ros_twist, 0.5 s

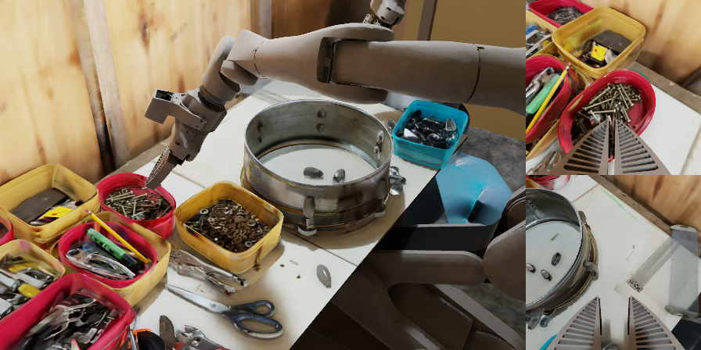R 535 -263 216, 30 26 -92, 64 -77 0, 41. L 749 300 107, 46 30 -84, 53 -85 -1, 5. Camera 49 1015 881, 40 -68 -61, -86 -51 0

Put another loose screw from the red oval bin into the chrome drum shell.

right_twist: {linear: {x: 0.000, y: 0.000, z: 0.000}, angular: {x: 0.00, y: 0.00, z: 0.00}}
right_gripper: {position: 0.042}
left_twist: {linear: {x: -0.092, y: -0.112, z: 0.167}, angular: {x: -0.01, y: 0.00, z: -0.43}}
left_gripper: {position: 0.001}
